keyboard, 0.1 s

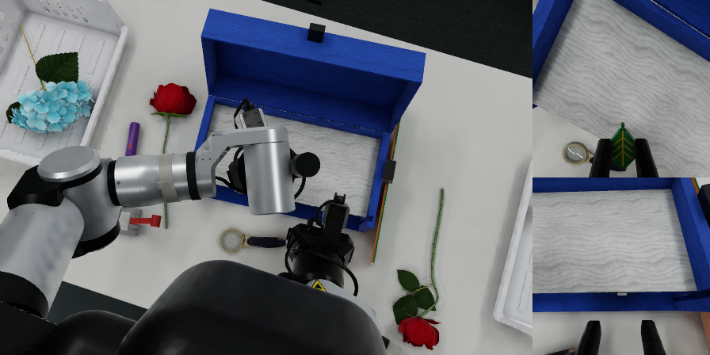R 107 984 95, 15 75 65, 98 0 -22, 38. L -9 935 199, -6 98 20, 95 -1 30, 23. Camera 1071, 0 98 19, 100 0 0

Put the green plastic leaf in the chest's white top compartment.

R> x1 L> f6 x10
